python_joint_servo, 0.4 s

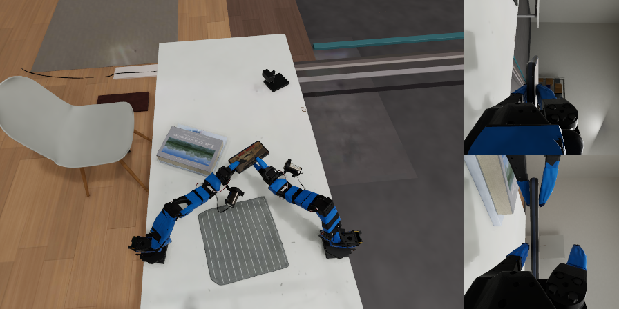R joints 50 33 10 -44 2, 271 -53 134, 73 68 1, 0 -2 100, 49. L joints -51 41 -10 -31 3, 273 18 138, 69 -73 -1, 2 0 100, 9. Camera -158 31 997, 48 0 -88, -3 -100 -2
right.servo_j([0.869, 0.578, 0.169, -0.763, 0.036])
right.gripper.move(0.049)
left.servo_j([-0.894, 0.722, -0.166, -0.542, 0.054])
left.gripper.move(0.009)

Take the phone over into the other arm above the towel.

right.servo_j([0.871, 0.683, -0.040, -0.645, 0.035])
right.gripper.move(0.048)
left.gripper.move(0.000)
